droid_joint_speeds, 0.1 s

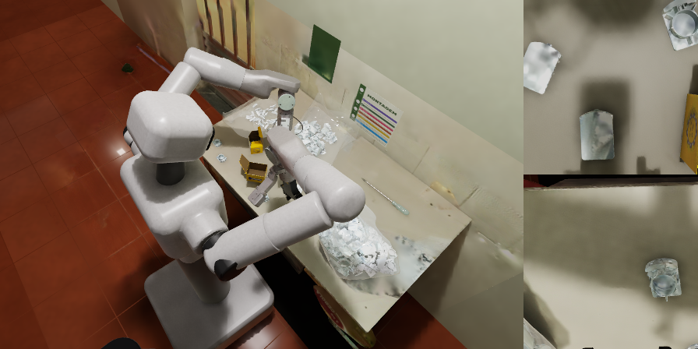R joints 125 21 -125 -113 12 -12 69, 332 -117 126, 9 -21 -97, 0 98 -21, 42. L joints -108 22 126 -73 -45 -5 -69, 434 65 88, -21 -26 -94, -77 64 -1, 43. Camera -102 -506 1127, 34 45 -83, 80 -60 1

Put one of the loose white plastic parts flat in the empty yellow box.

[0.00, 0.00, 0.00, 0.00, 0.00, 0.00, 0.00, 0.41, 0.09, -0.07, 0.00, 0.15, 0.01, -0.01, 0.05, 0.40]
